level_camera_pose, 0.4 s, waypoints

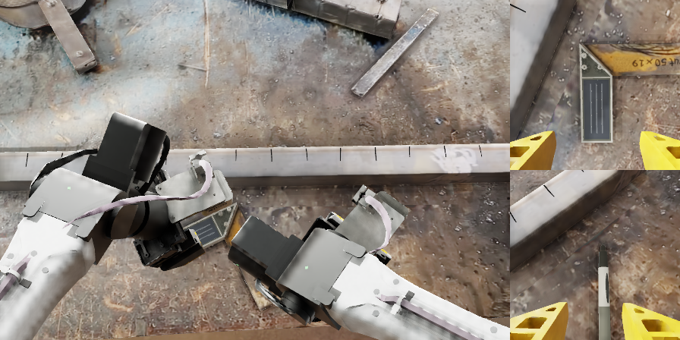R 133 757 189, 43 75 51, 77 0 -64, 36. L -100 749 211, 35 92 17, 44 0 -90, 56. Camera 857, 0 93 36, 100 1 0
R533689297543575551577500436036 L475687303535592517544500410056

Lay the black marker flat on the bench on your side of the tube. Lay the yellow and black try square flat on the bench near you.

done
